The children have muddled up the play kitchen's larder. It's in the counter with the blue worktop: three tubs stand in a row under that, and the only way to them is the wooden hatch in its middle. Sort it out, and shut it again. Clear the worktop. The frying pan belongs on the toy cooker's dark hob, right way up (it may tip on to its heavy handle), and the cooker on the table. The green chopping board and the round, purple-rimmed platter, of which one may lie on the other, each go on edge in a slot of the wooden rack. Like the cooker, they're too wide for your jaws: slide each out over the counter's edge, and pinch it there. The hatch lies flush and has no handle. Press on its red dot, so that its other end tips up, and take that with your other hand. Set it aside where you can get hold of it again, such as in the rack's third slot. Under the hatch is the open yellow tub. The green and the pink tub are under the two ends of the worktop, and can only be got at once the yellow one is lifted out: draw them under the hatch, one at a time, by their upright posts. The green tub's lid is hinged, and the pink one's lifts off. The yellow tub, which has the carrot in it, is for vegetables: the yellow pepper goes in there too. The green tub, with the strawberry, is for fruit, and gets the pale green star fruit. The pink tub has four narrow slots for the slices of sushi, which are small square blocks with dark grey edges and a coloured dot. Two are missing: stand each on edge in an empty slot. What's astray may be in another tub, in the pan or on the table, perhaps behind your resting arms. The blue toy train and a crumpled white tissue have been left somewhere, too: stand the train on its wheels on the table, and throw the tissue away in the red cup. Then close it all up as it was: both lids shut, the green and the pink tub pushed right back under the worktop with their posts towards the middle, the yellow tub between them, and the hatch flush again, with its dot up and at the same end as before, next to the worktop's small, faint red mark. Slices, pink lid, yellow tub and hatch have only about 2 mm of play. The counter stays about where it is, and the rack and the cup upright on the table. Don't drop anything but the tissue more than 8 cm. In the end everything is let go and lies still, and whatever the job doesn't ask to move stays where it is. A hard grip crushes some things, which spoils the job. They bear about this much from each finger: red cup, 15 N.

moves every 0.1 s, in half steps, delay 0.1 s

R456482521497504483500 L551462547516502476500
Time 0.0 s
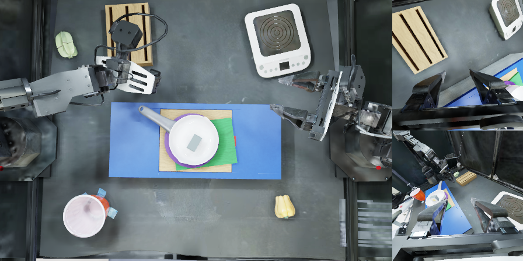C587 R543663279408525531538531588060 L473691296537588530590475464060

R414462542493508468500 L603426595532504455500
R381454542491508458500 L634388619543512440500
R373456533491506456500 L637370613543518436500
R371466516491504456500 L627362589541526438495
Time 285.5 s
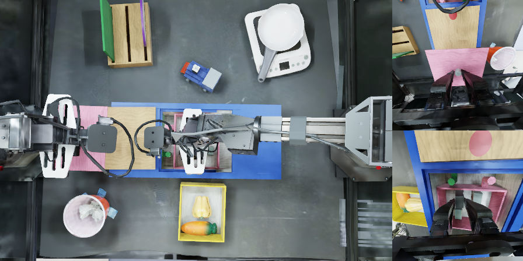C587 R498704249480597483498517598021 L440667255504600499497500400015

R510506510502500502490 L497520504500500510490
R510502512 L497520504500500510490
R508498510 L497520504500498510490
R507500509 L497520504500498510490
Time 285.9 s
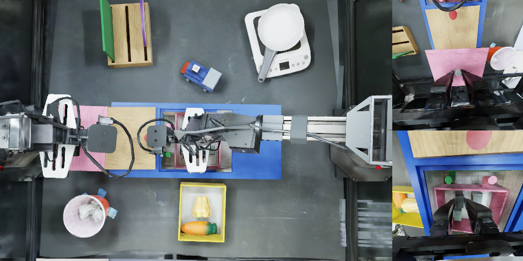C587 R499706249479596483498517598021 L440667255504600499497500400015

R503504507507502493490 L497520506500500510490
R501506506515504484490 L499520504500500510490
R499510504520502477490 L497520504500498510490
R497516504523500475490 L497520504500498510490
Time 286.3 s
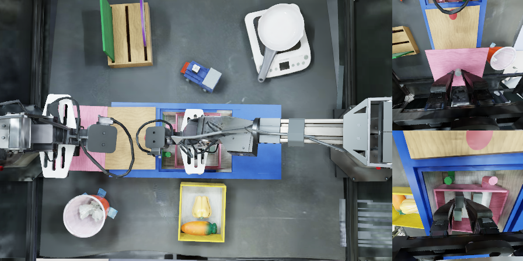C587 R499706249484598487500513599021 L440667255504600499497500400015

R496516501518500479490 L497520504500500510490
R494514499515500484490 L497520504500500510490
R492514497512500488490 L499518504500500510490
R491512494512498488490 L497520504500498510490
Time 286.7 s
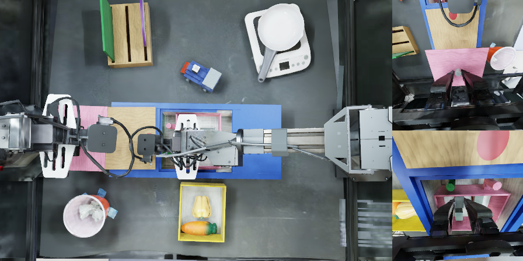C587 R498707249495600496502504600021 L440667255504600499497500400015

R492510497507498493490 L497520504500498510490
R494506497 L499520504500500510490
R494506497 L499520504500500510490
R496504497 L499520504500500510490
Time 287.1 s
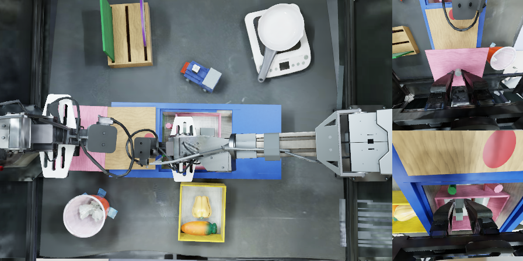C587 R498707249499600499502501600021 L440667255504600499497500400015

R496502497 L497520504500498510490
R496502497 L499520504500500510490
R500500500 L499520504500500510490
L499520504500500510490
L497520504500498510490
L499520504500498510490
L499520504500500510490
L499520504500500510490
L499520504500498510490
L499520504500498510490
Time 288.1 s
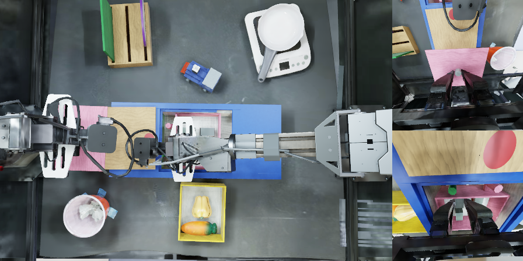C587 R498707249499600500501500600021 L440667255504600499497500400015

L499520504500500510490
L499520504500498510490
L499520504500500510490
L499520504500500510490
L499520504500500510490
L499520504500498510490
L499520504500500510490
L497514504499498506490
L497514504499498506490
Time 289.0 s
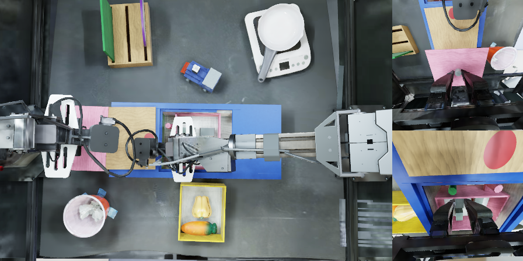C587 R498707249499600500501500600021 L440668255502600499497500400015

L497512504499498506490
L497512504499500506490
L497512504499500506490
L497512504501498506490
L497512504501498506490
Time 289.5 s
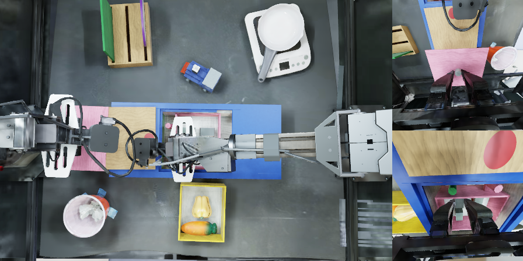C587 R498707249499600500501500600021 L440668255502600499496499400015

L497512504
L497512504499498506490
L498512502499498506490
L498512502499498506490
L498512502
L498514502499500506490
L498512502499500506490
R502500500498500500514 L497512504
R500498500498502500511 L497512504501498506490
R500498498498502500509 L497512504
L497512504
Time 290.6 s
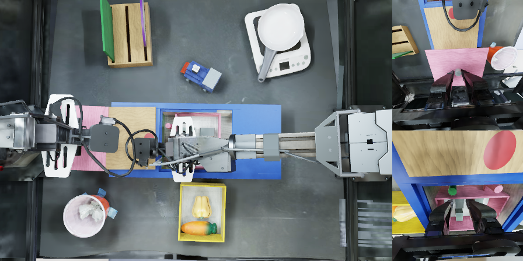C587 R498707249499600500501500600031 L440668255502600499496499400015

L498512502499498506490
L498512502499498506490
L498512502
L498512502499498506490
L498512502
L497512504
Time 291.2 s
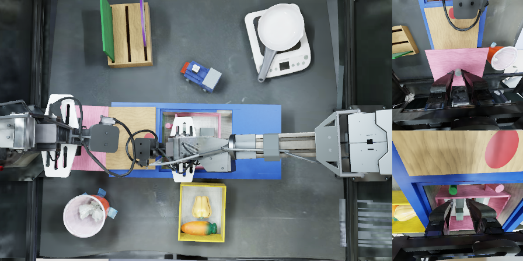C587 R498707248500600499501501600031 L440668255502600499496499400015

R500462502 L498512502499498506490
R502426500 L498512502499498506490
R512394502 L498512502
R520376501501500506500 L497512504499498506490
R548378506501500506500 L497512504499498506490
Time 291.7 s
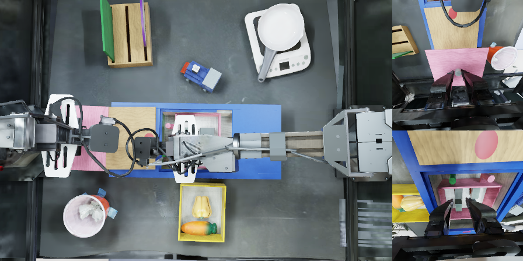C587 R501698249503600499502501600031 L440668255502600499496499400015

R568382508501500506500 L498512502
R592398510501500508500 L497512504501498506490
R604410512500500512500 L497512504
R618428512500498524500 L544518502497498506490
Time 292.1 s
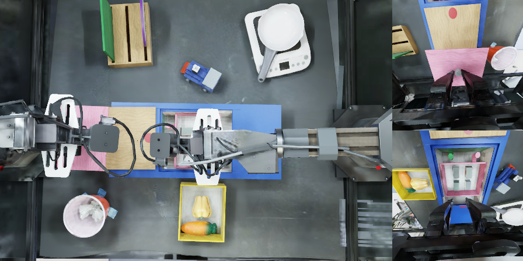C587 R513679250499600499502501600031 L440668256502600499496499400016

R624442511502498537500 L593526500491498505490
R628454510500498545493 L630528500489498504490
R630462510502498545493 L637528503489498502490
R631468515500500545492 L640526502487498502490
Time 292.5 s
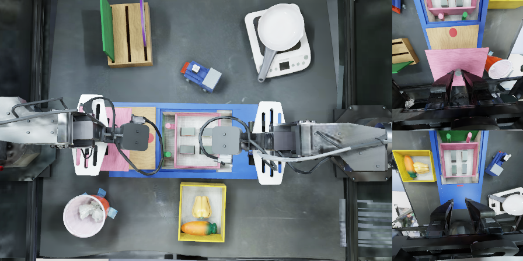C587 R535668252477597499502501600027 L455671255500600495497495400016

R632470513501500543500 L640526502487498502490
R583486510501500527500 L640526502487498502490
R534504504500500510500 L637526503490498500490
R504512499 L638526501488498500490
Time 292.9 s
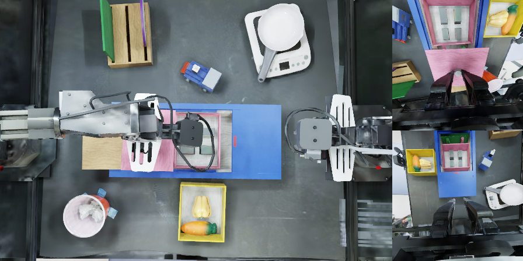C587 R554661254454589500503501600021 L479675255500599489497489401016

R498512500 L637524503488498500490
R496512499 L605538504490498500490
R496512499 L574552505494498501490
R494512499 L539536507
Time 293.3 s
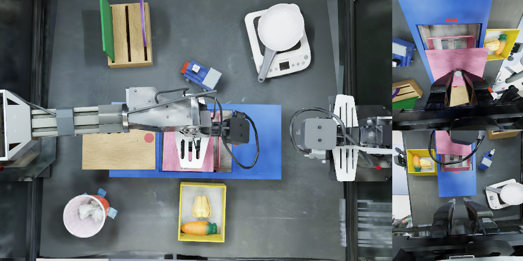C587 R555661254453588500503501600021 L500681254499599483498483401016

R494510499 L519516505
R496512499 L509500508
R496512499 L507498507
R496512499 L505498505
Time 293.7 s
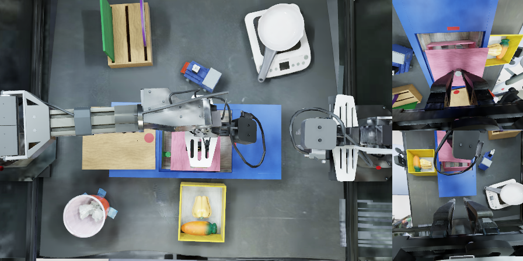C587 R555661254453588500503501600021 L503685254499598482498482402015

R496512499 L505498507
R496512499 L505500507
R494512499 L505496507
R496512499 L505498505
R496512499 L505496507
R494512499 L505498507
R496512499 L505498507
R496512499 L503500507
R494512499 L503498505
R494510499
R496512499
